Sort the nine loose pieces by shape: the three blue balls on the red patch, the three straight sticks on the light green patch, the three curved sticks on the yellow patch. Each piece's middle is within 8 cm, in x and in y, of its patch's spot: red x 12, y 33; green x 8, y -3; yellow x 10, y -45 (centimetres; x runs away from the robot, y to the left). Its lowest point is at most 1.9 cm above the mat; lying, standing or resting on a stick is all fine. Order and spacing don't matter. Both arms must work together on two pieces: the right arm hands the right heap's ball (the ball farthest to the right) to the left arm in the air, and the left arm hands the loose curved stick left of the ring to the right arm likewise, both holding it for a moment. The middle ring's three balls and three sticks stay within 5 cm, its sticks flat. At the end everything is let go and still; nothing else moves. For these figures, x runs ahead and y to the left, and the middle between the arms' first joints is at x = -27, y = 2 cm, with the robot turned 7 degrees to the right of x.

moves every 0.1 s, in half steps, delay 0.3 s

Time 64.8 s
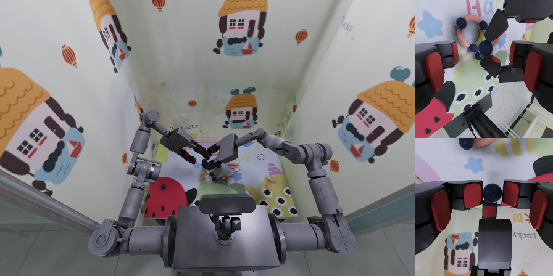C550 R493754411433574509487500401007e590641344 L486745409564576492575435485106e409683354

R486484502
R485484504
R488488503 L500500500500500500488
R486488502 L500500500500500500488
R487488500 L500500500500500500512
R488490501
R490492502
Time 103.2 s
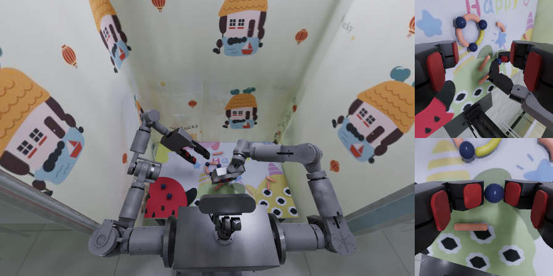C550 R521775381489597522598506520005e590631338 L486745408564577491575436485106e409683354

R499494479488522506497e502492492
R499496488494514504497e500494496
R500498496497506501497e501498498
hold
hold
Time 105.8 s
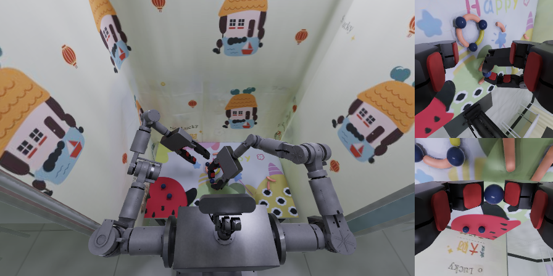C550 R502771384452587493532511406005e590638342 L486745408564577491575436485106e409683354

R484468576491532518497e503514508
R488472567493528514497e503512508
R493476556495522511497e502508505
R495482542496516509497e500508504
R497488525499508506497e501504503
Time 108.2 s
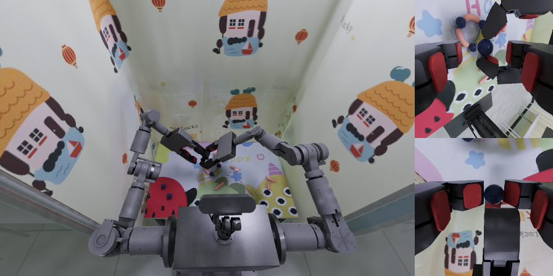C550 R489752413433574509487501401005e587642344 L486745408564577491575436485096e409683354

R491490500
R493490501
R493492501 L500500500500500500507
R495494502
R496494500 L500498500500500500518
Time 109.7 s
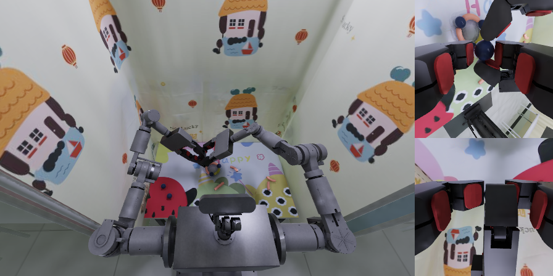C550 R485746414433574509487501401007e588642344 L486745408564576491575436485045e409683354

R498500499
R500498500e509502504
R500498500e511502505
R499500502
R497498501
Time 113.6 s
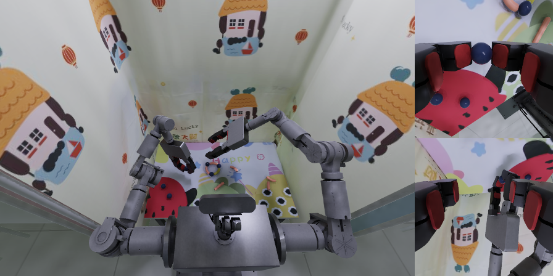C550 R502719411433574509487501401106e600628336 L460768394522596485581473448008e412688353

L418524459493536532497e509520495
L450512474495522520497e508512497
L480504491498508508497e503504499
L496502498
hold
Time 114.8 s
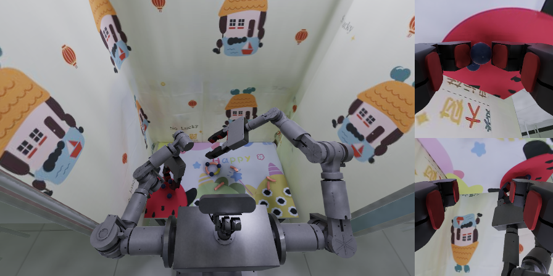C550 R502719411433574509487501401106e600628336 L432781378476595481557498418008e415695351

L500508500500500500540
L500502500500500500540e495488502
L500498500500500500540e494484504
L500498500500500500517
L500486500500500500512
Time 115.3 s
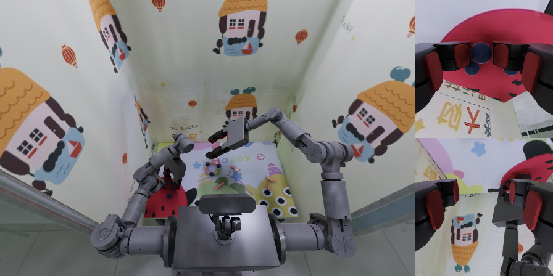C550 R502719411433574509487501401106e600628336 L432784378476595481557498418032e414696351

L502472501
L500440500500500500540
L500414500500500500540
L500402500500500500515
L500402500e510418502
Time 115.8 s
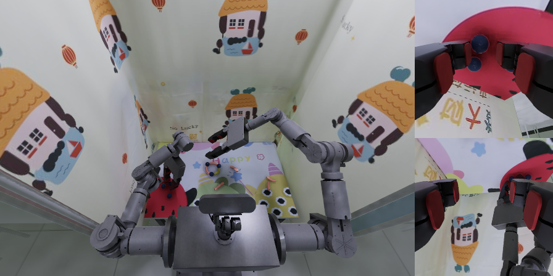C550 R502719411433574509487501401106e600628336 L431780379476595481557499418075e414692352

L499442502500500500507e504444500
L502482501
hold
hold
hold
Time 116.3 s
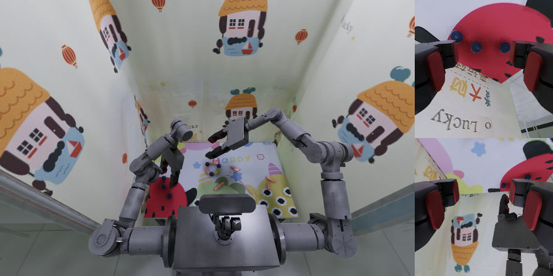C550 R502719411433574509487501401106e600628336 L432760379476595481557498418106e416678353

hold
hold
hold
hold
hold
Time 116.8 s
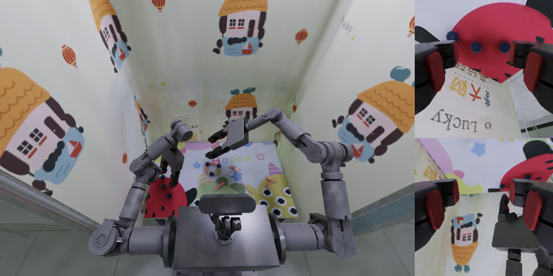C550 R502719411433574509487501401106e600628336 L432760378476595481557498418106e416679353

L498502508501498498500e500502500
L496504527504490495500e497508501
L490510549510482494500e495516502
L479518559511474492500e490524502
L466526557509470491500e488528501
L454534545507468494500e488532501
L449538529504470497500e491530500
L454534513498478499500e496522500
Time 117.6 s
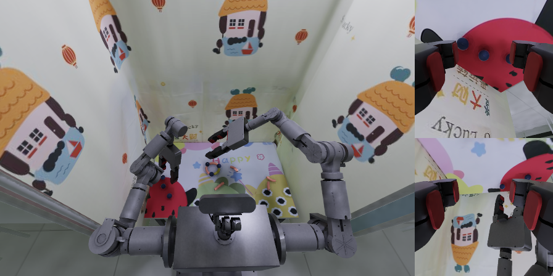C550 R502719411433574509487501401106e600628336 L429763388484597484568499427106e415682353

L469524505497486501500e500510500
L486510502500494500500e498504499
hold
hold
hold
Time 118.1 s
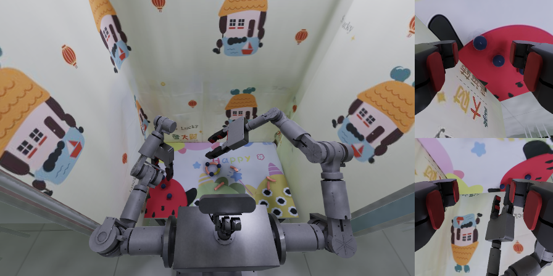C550 R502719411433574509487501401106e600628336 L419770394489598483582499442106e413688353

hold
L497512501503506499467
L492522503504514497467
L487528500504516497516
L488528501504516495500
L488528501504516495508
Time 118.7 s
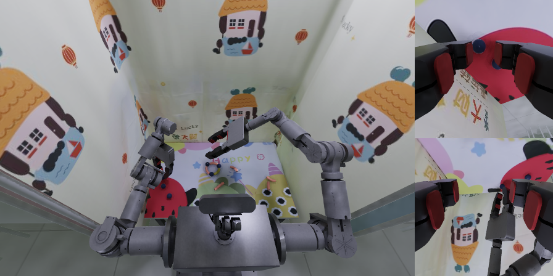C550 R502719411433574509487501401106e600628336 L419772394490598484579499439065e411691353

L488528501504514497505
L494516499503508499500
L496516498501502498517e480512495
L497524496e483512494
L496524498500500500513
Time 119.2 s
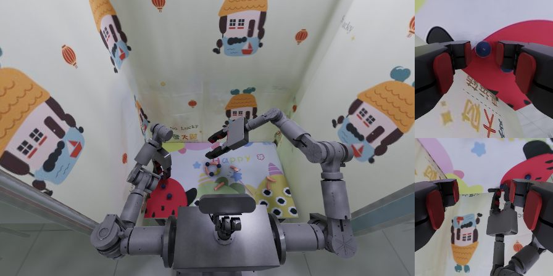C550 R502719411433574509487501401106e600628336 L417779395491599489570499429069e404700351

L499520497
L498518499
L498510499500500500460
L500502500500500500460
L500500500500500500472
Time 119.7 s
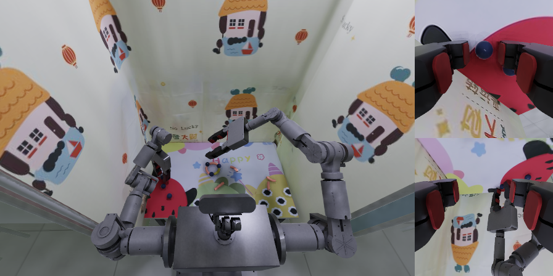C550 R502719411433574509487501401106e600628336 L416784394491599489570498429072e401703349

hold
hold
hold
hold
hold
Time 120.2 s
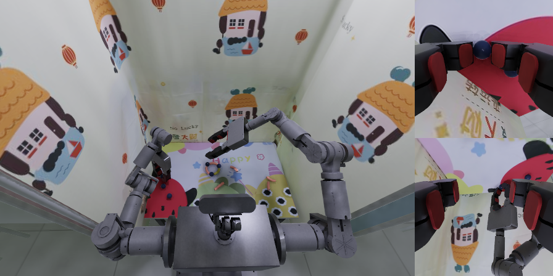C550 R502719411433574509487501401106e600628336 L415784394491599489570499429015e401704349

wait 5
L500492500
L500484500
L500466500
L500452500
L500446500
L500446500
L500468500e493472506
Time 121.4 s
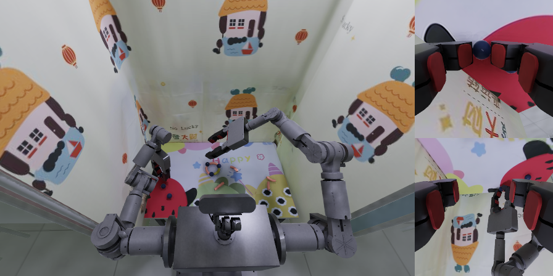C550 R502719411433574509487501401106e600628336 L415780394491599490570499429014e401701350

L502490501e491486500
hold
hold
hold
L512504493499504502497e506502501
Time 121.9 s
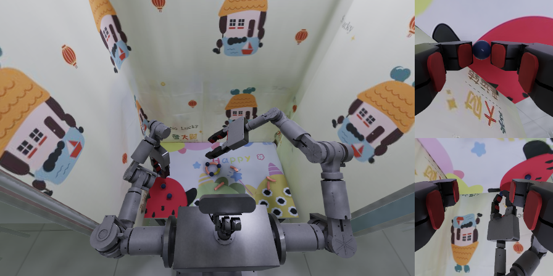C550 R502719411433574509487501401106e600628336 L416771394491599489570499428014e402695352

L542516473495512506497e526500501
L570528447490518513497e546498502
L583536424485522517497e561496502
L569536420484522515497e558498499
L543524443489514510497e538500498
L516510475496506505497e518498500
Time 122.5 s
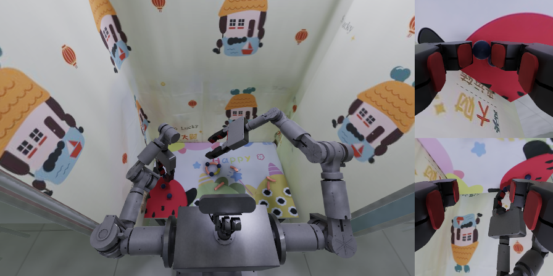C550 R502719411433574509487501401106e600628336 L425775386483598486564500423014e407695352

L503502493
hold
hold
hold
L500512500
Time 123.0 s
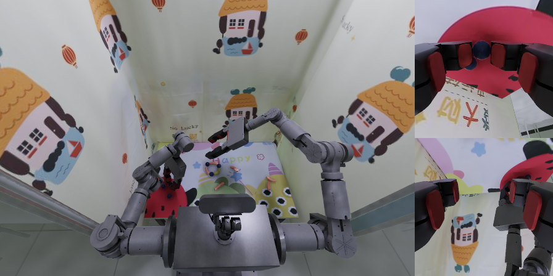C550 R502719411433574509487501401106e600628336 L433780377476595481556498417014e414695352

L500524500
L500520500
L500512500
L500510500
L500506500500500500540e495492502
L500502500500500500540e495488502
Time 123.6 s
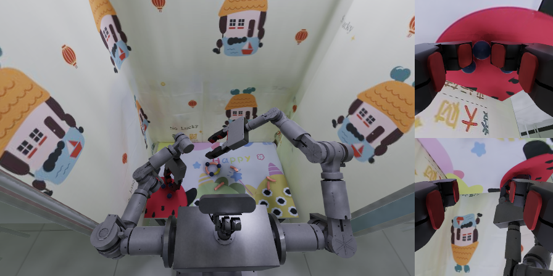C550 R502719411433574509487501401106e600628336 L433783376476595481556498417014e414696351

L500500500500500500540
L500498500500500500516
L500484500500500500512
L500472500
L499440502500500500540
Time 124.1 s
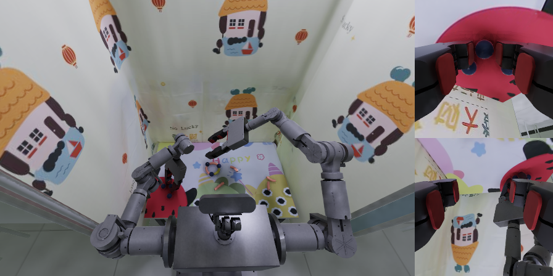C550 R502719411433574509487501401106e600628336 L433784376476595481556498417059e413695351

L500414500500500500540
L500402500500500500516
L500402500500500500508e508418502
L499442502500500500508e502442501
L502482501
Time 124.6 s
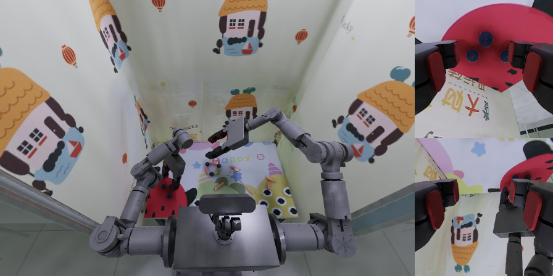C550 R502719411433574509487501401106e600628336 L432770377476595481557498418104e414688352

hold
hold
hold
R500504500e498500499
R505516498503498495500e497502501
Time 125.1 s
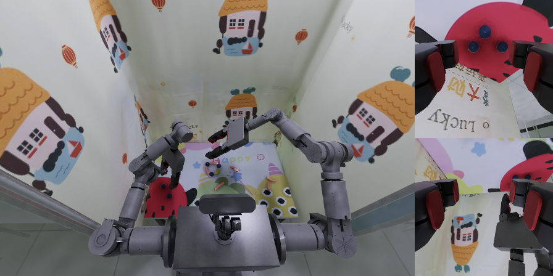C550 R502719411433574509487501401106e600628337 L433760377476595481557498418106e415678353

R515534496505494489500e496502503
R525550494507490486500e496506505
R533564491509488482500e495508506
R542576491511484477500e493508506
R547582494513480473500e491510509
R555586495515476469500e491512509
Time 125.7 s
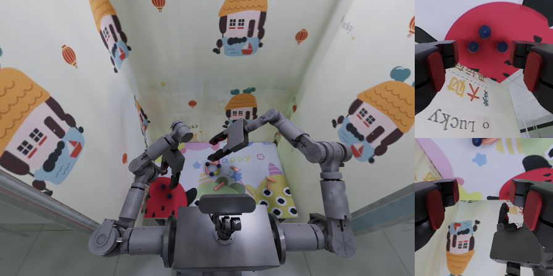C550 R506727411439579509492506400106e599628337 L433760377476595481556498418106e415678353

R561588498517472468500e489512508
R564586501520470467500e490510506
R567580508520466467500e490512506
R567574512521462466500e489514510
R563568521523460466500e489514508
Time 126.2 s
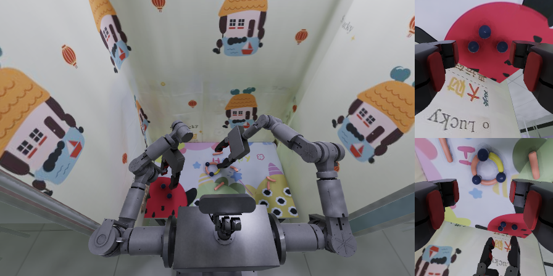C550 R520749410459591511515518403106e597631339 L433760377476595481556498418106e415678353

R555558528524456467500e489514508
R551548533524452467500e489514508
R539540539525450470500e489514508
R529530547525450470500e489514508
R514522549524450472500e489516508
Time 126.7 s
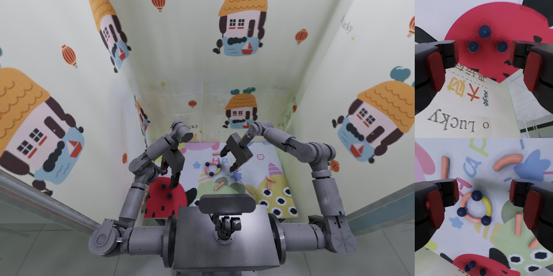C550 R536766415483597520555526420106e594634341 L433760377476595481556498418106e415678353

R501514549525448474500e489514508
R488508548525448476500e492512507
R478502547524450478500e490514506
R469498543522454482500e490514506
R462494537521456483500e493512506
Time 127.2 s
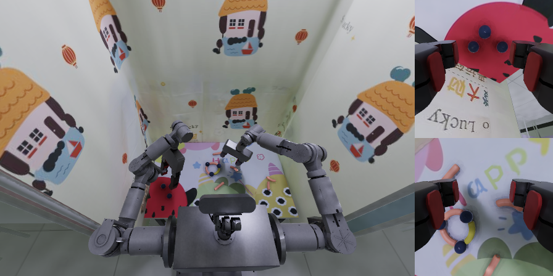C550 R540772427495593537589521460106e591638343 L433760377476595481556498418106e415678353

R456492532518458484500e493512506
R454492527518462486500e491512505
R455490521517466488500e494510504
R459490516513470491500e496508505
R466494511511476492500e496508503
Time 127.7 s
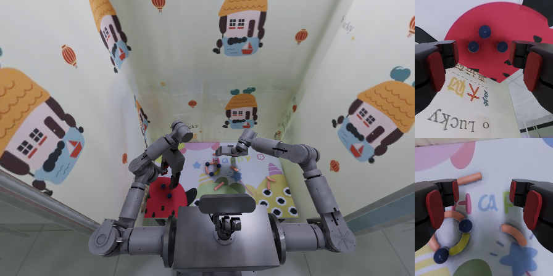C550 R532771437491585552600509502106e589641345 L433760377476595481556498418106e415678353

R474494508507484494500e496506503
R483496503504492497500e497504501
R495500502e498500499
hold
hold
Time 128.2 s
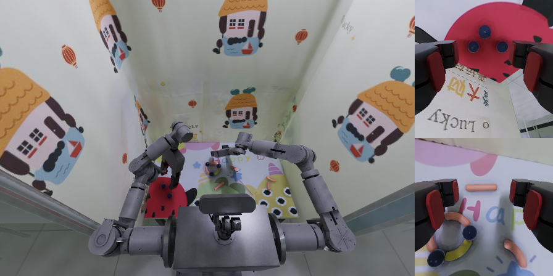C550 R523769440486581557597501523106e588643345 L433760377476595481556498418106e415678353

hold
hold
R496502500e501504503
R487512505500498500500e503518512
R480524510502496501500e505538522
R480534519e507552528
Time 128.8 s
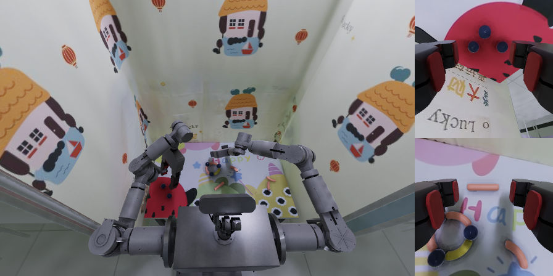C550 R522770440486581557597500524106e588644346 L433760377476595481556498418106e415678353

R484540525502498501500e506562529
R494544531504500502500e507566528
R501542529504502502500e507564523
R508534526503504499500e503554517
R509524518e500536509
